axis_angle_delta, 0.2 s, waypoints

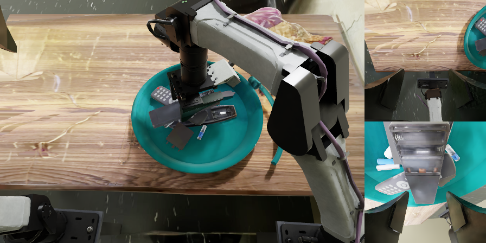R 300 30 82, -15 -3 -99, -92 -37 15, 73. L 276 357 317, 46 1 -89, 1 -100 -1, 87. Camera 7 -1 599, 43 5 -90, 5 -100 -2

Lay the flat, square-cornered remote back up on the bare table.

right position: 0.4 0.3 -1.3; rotation: 0.89 0.44 -0.12 0.7; gripper: 7.3
left position: 0.0 0.0 0.0
